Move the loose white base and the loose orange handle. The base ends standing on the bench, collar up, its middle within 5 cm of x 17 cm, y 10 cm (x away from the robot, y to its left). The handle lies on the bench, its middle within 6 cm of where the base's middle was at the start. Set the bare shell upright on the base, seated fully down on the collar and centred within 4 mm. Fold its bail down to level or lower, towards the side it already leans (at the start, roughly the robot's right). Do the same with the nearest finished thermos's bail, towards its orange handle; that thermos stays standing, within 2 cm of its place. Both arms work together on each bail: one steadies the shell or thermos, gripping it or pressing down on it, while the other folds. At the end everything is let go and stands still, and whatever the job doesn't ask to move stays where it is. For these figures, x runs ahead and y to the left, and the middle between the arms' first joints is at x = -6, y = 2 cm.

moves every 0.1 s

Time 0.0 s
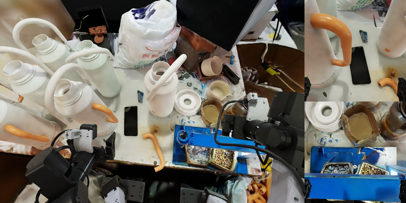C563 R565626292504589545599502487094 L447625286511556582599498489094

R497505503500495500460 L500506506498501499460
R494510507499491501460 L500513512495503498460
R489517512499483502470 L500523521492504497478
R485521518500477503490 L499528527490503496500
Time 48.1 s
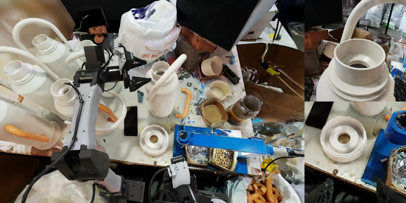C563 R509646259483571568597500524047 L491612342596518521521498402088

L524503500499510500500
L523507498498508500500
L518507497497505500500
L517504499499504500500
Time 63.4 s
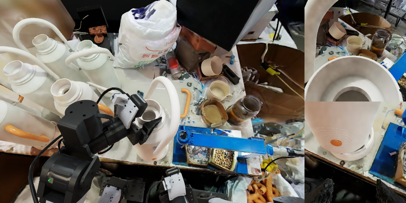C563 R505651252479570568596500529047 L495600295574537556563491423072

L496484489512495495490
L498482491512496495490
L498478492514496495490
L498476494515497494490
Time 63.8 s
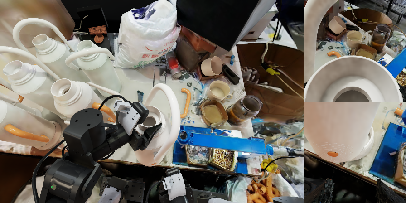C563 R505651252479570568596500529047 L495604292573539556564490424072

L497476497515497494490
L497473499515497494490
L498475502514497494490
L498478503514497494490
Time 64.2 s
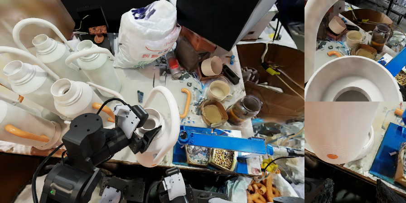C563 R505651252479570568596500529047 L494605291573538557564491424072

L498478503514497494490
L499478503513497494490
L499478504512498495490
L499478505512498495490
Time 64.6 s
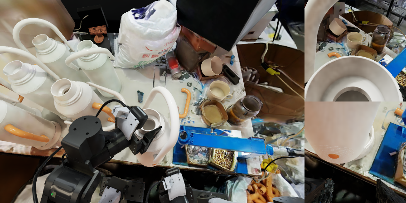C563 R505651252479570568596500529047 L494605290573537558564491424072

L499478504512498495490
L500478504512498495490
L500478504512498496490
L499479504511498496490
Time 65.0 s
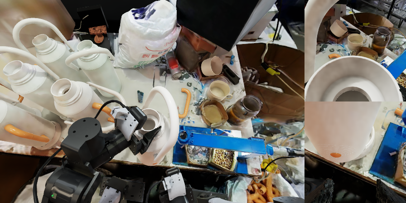C563 R505651252479570568596500529047 L494604290573535559565492424072

L500479504510499497490
L500480503510499497490
L500480502509500497490
L501483501507500497490
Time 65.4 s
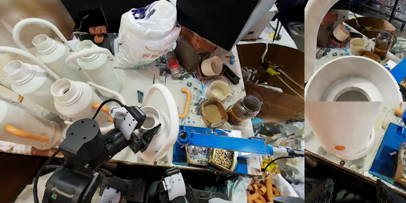C563 R505651252479570568596500529047 L494602292572531562566495425072

L501488500505501498490
L501492499503501499490
L501495499
L500497498
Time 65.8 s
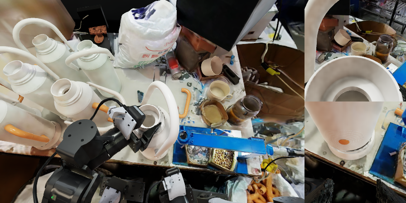C563 R505651252479570568596500529047 L494600292573528563566497425072

L500497498
L500497498
L501497498
L501497498
L501498498
L501498498
L501499498
hold
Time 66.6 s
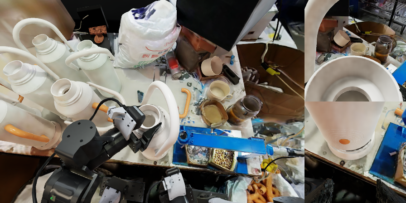C563 R505651252479570568596500529047 L494599292573528562565497424072

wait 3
L501502501
L502502501
L502503502
L503504503
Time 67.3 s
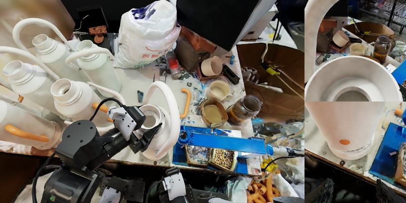C563 R505651252479570568596500529047 L495599291574527561565497424072

L502506504
L501508505
L499510505
L499512506
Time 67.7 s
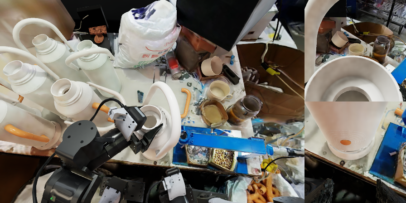C563 R505651252479570568596500529047 L495599291575527561564497423072

L499513506
L499512506
L500511506
L499510506
L499510506
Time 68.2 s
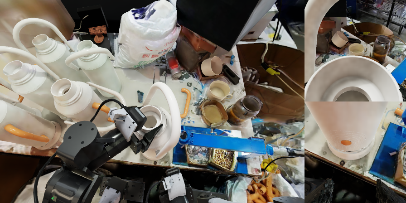C563 R505651252479570568596500529047 L495599291575527561564497423072

L499511506
L499509505
L499505504
L498501503
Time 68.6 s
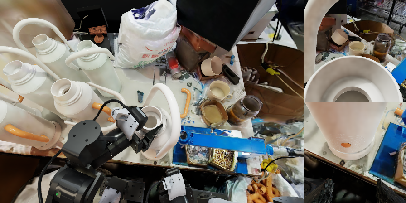C563 R505651252479570568596500529047 L495602292574528561564497424072

L498499502
hold
hold
hold
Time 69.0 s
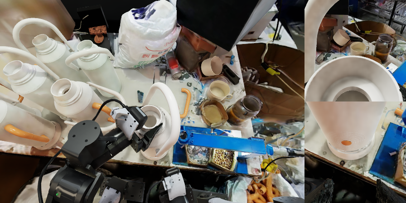C563 R505651252479570568596500529047 L495602292573528562565497424072

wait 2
L501502500
L501502499499501500490
L501503499
L501503499
L502505499
L502506499
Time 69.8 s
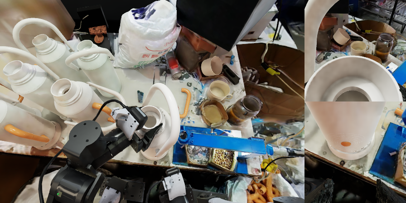C563 R505651252479570568596500529047 L495603292573528562565497424072

L502506499
L501505499
L501506499
L501506500
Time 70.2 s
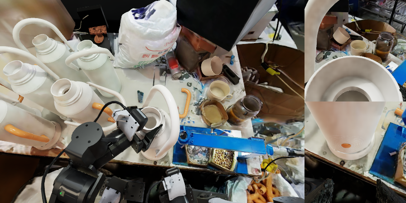C563 R505651252479570568596500529047 L495605292573528562565497424072

L502505499
L502502499
L502501499
hold
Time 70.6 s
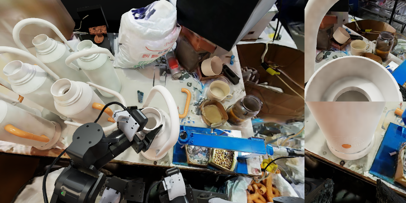C563 R505651252479570568596500529047 L495606292573528562565497424072

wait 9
R495488501501498501494 L501502500
R491476502503496502494 L501502500
R485463503505495503488 L501503499
R483453504507494504488 L501503499
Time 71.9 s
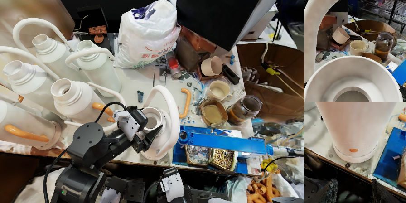C563 R502645251475569568595502532035 L495606292574528562565497424072

R485453506509494503488 L500503499
R487453507509493502488 L500503499
R487453507510493501488 L500503499
R487454507510493501488 L500503499
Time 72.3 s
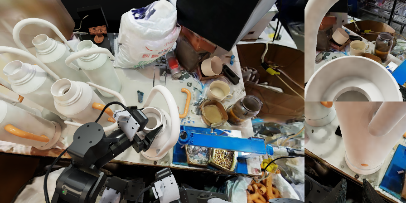C563 R496632252468563571592503539017 L495606292574527562565497424072

R487453507510494501489 L499503499
R488452508510494502491 L499503499
R488452508510494502494 L499503499
R491451509511493503495 L500503499
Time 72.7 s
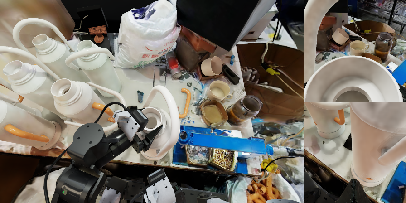C563 R491621253462558572589502545002 L495606292574527562565497424072

R492449511512494504500 L500503499
R492449512511494505500 L500503500
R495447514513493508500 L499503500
R500446516514492509500 L499503500
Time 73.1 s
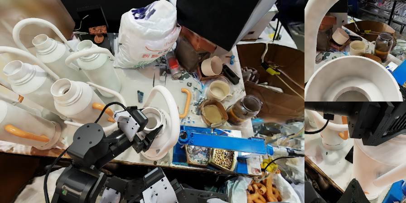C563 R490609255457550575586498551000 L495606292574527562565497424072

R504448515514492510504 L500502500
R514449517514492513500 L500502499
R521453517514491514500 L500502499
R524460517514490513500 L500502500
